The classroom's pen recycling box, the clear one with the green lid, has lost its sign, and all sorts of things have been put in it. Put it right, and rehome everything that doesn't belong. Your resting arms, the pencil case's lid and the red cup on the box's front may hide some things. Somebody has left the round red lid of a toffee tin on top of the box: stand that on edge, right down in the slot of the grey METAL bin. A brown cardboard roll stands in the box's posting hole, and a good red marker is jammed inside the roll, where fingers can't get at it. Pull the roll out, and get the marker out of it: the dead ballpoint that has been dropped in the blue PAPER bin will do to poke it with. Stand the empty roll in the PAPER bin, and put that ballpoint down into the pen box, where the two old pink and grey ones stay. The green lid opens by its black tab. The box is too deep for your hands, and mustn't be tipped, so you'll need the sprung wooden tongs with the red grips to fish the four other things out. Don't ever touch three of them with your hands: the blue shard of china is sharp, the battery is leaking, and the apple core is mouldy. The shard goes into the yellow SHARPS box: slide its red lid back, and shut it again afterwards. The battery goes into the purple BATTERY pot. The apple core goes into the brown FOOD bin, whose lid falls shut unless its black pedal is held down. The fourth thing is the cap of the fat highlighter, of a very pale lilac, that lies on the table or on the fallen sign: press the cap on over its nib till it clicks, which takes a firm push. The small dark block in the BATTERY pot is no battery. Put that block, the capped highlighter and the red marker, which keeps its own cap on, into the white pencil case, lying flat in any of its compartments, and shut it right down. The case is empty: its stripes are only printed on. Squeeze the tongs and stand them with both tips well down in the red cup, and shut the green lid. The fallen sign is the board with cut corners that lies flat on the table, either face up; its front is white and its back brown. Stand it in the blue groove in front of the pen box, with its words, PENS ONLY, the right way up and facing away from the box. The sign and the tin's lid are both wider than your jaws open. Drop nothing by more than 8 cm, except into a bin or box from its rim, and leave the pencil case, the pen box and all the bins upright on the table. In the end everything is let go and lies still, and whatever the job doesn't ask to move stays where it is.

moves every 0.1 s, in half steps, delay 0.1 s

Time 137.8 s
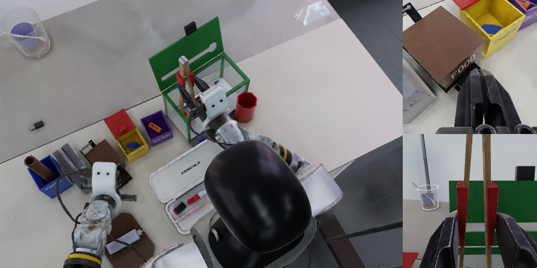C567 R487683366440497580580500560030e554706318 L448721325505561579600498495000e445675246

R502522501
R502522501
R501522503
R502520501
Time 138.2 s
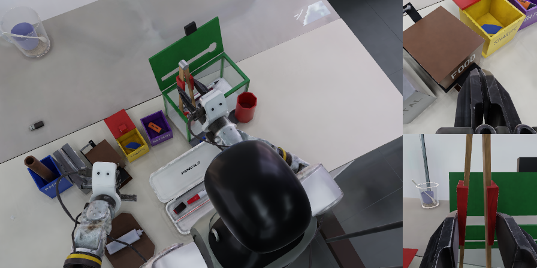C567 R487686366440496580580500560030e555707317 L448721325505561579600498495000e445675246

R502514501
R502510501
R502508501
R503508502
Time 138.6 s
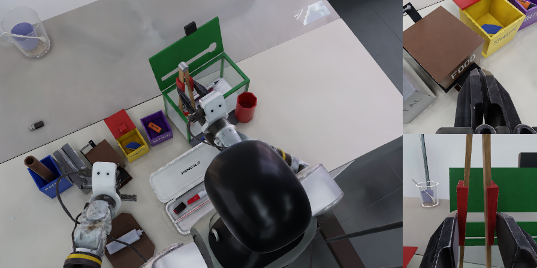C567 R487687366440496580580500560030e556707316 L448721325505561579600498495000e445675246

R503506502
R503506502
R503504502
R502504501
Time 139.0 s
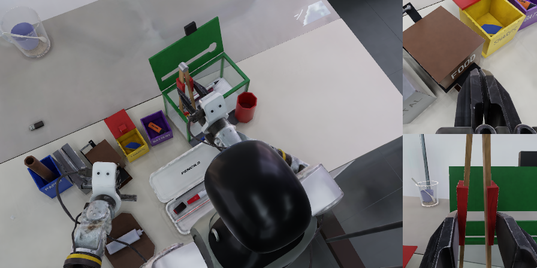C567 R487687366440497580580500560030e556707316 L448721325505561579600498495000e445675246

hold
hold
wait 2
R500514500 L497518501
R500526500 L496534502
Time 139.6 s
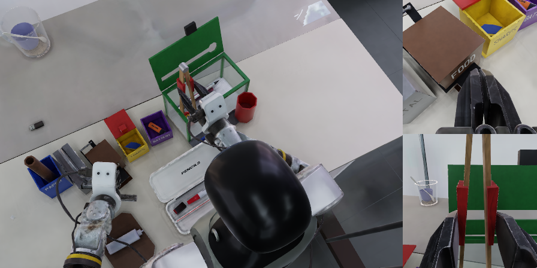C567 R487688366440497580580500560030e556707316 L448721325505561579600498495000e445676246

R500524500 L495532501
R498522499 L497526501
R498522499 L499520502
R498520499 L501516503
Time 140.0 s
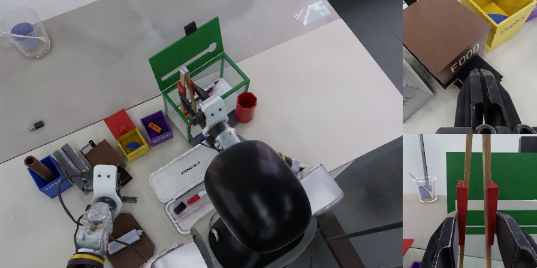C567 R488693366441497580580500559030e558708314 L447727325505562579600498495000e446679246

R498510499 L499516502
L501516503
L502518501
L503518499
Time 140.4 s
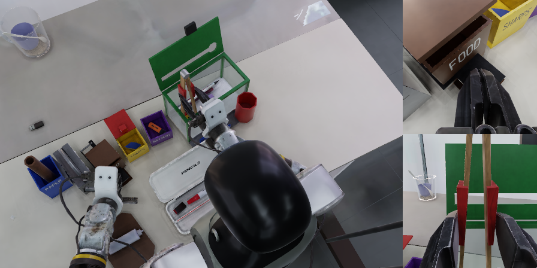C567 R488695366441497580580499559030e558708313 L447729325505561579600498495000e447681247

L501520498
L501522498
L501516498
L501510498
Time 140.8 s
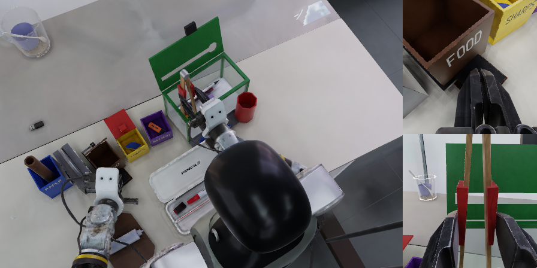C567 R488695366440497580580499560030e558708313 L447732325505560580600498495000e447683247

L504506498
L504506498
L504506498
L504506498
L504506498
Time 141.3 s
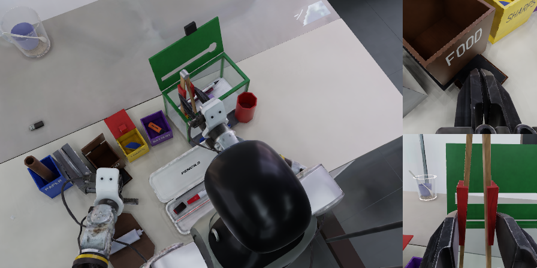C567 R488695366440497580580499560030e558708313 L447732325505560579600498495000e447683247

L503504499
L501504498
hold
hold
R500500500498498499490
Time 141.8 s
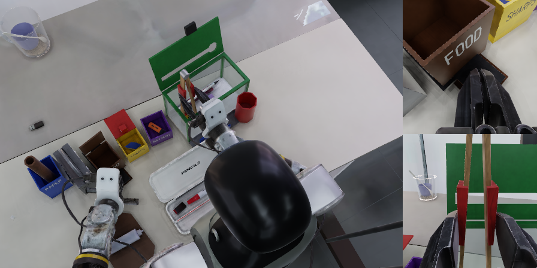C567 R488695366440497580580499560030e558708313 L447732325505561579600498495000e447684247

hold
R500500500497500501473
R502500501500502500476
R502500501500500500480
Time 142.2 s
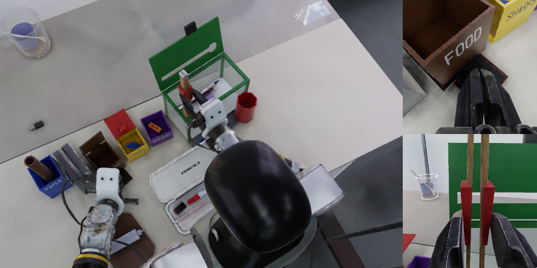C567 R487695365439498580580500561021e558708313 L447732325505561579600498495000e447684247

R502500501500500500480
R502500501500500500480
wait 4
R502466501
R503434502
R505396503
R509384505
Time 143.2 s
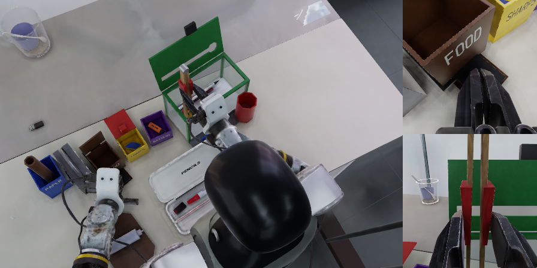C567 R488684366439496579579500561021e554706318 L447732325505561579600498495000e447684247

R512380507
R512384507
R475410504497496485490
R437436505498490471490
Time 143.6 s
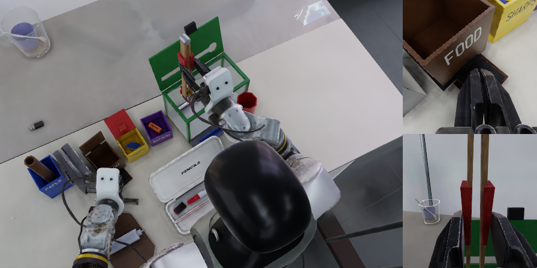C567 R488662367439493579579500561021e543699329 L447732325505561579600498495000e447684247

R418482494495482469490e441428538
R419512483491480476490e470456520
R419524469491476483490
R442510476496484491490
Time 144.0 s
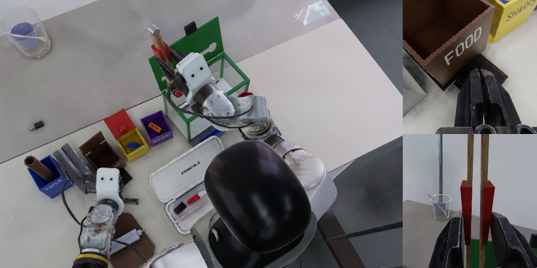C567 R474657364429504571570491571021e531688335 L447732325505561579600498495000e447684247

R451514469495482497490
R448522458492480502490
R440526449493474505490
R456520465496484502490
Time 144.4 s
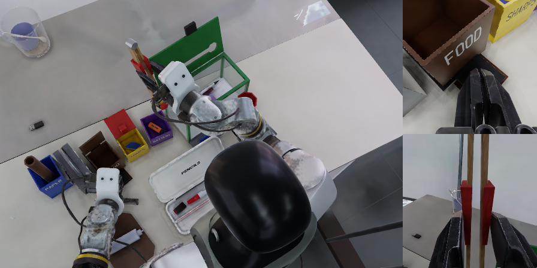C567 R466660358422507562562494578021e529688334 L447732325505561579600498495000e447684247

R458520464495484504490
R454526455493480508490
R444532445491474508490
R462518462496484507490
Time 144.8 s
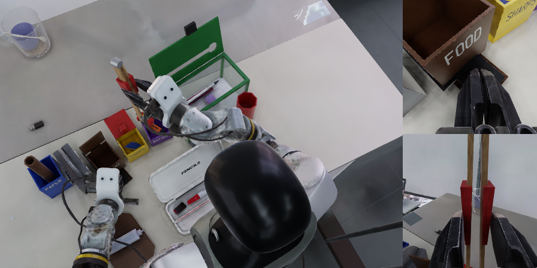C567 R458665350415507552552500585021e528692331 L447732325505561579600498495000e447684247

R458514462497482505490
R449518457499478506490
R436524447498474508490
R457516466499484506490
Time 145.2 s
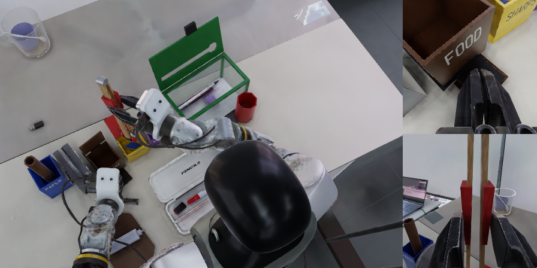C567 R450669342409504541541504591021e528694329 L447732325505561579600498495000e447684247

R450506471504484505490
R443500471509480505490
R435500469512478507490
R450498478510484506490
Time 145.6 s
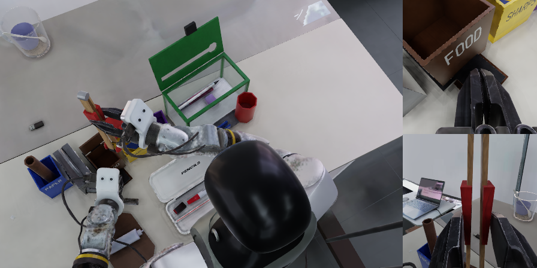C567 R441671337404501529530504595021e525694327 L447732325505561579600498495000e447684247

R469512486507492504490
R483520493505496503490
R490524494
R491520495
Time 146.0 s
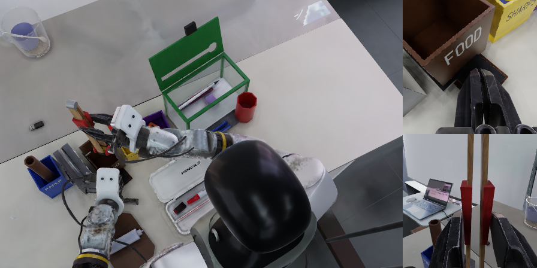C567 R436674335403498524524502597021e524693326 L447732325505561579600498495000e447684247

R491516495
R491512495503496502490
R493512496
R493510496
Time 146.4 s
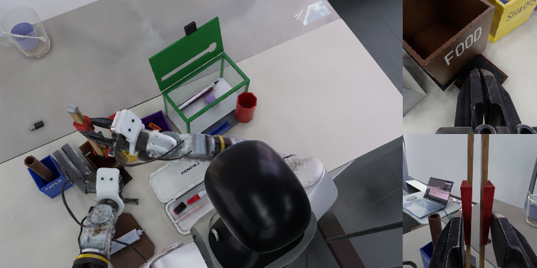C567 R435678334403498523523501597021e525695325 L447732325505561579600498495000e447684247

R495512497
R495506497
R496500495
R496496495
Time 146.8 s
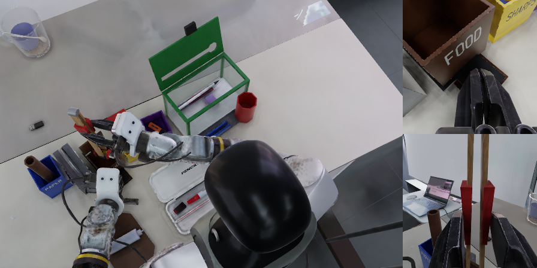C567 R435680335403498523523501597021e525696325 L447732325505561579600498495000e447684247

R496496495
R496496495
R496496495
R498496496
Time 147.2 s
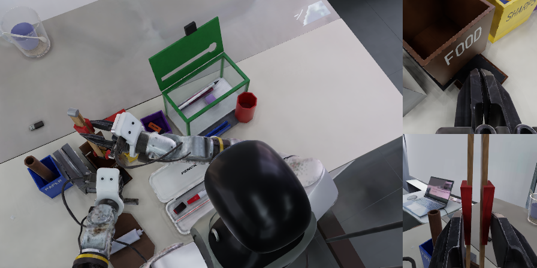C567 R435680334403498523523501597021e525696325 L447732325505561579600498495000e447684247

R499496497
R499496497
R498496499
R498496499
hold
